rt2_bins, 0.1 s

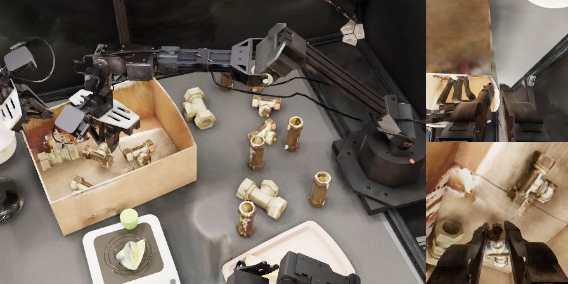R 198 90 59, -13 13 -98, -74 -67 1, 18. L 271 194 123, 14 -67 -73, 98 19 1, 6. Camera -609 108 1022, 61 -19 -77, -29 -96 0

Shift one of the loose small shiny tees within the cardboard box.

0 128 128 128 128 128 128 255 128 128 128 128 128 128 255
